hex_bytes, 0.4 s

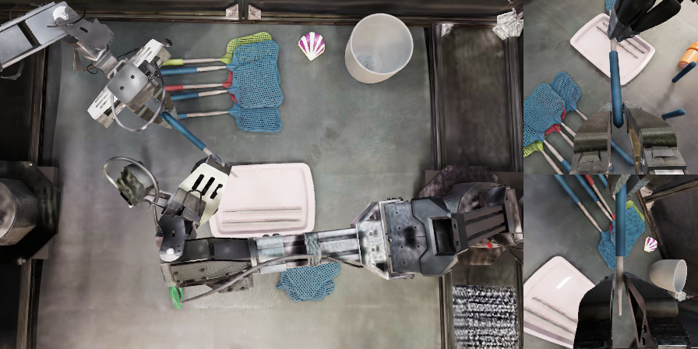R -55 674 85, 16 71 68, 48 -66 57, 7. L -129 677 159, 54 70 -47, -67 2 -74, 11. Camera 854, 4 99 10, 100 -4 0

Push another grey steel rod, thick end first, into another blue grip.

7FE7FC8008018087FEFFF8097F87FA7ED80B80198E
